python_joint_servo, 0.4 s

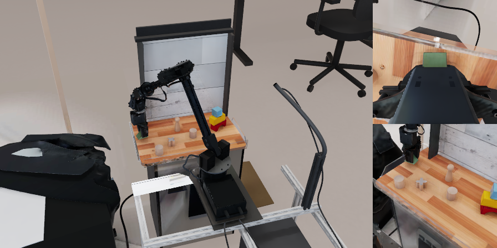R joints 29 31 8 3 55 -75, 321 162 31, -5 -2 -100, 98 19 -5, 29. Camera -748 310 839, 78 -23 -59, -28 -96 0
arm.servo_j([0.500, 0.536, 0.140, 0.056, 0.955, -1.316])
arm.gripper.move(0.029)

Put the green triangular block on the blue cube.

arm.servo_j([0.383, 0.344, 0.228, 0.050, 1.026, -1.460])
arm.gripper.move(0.019)
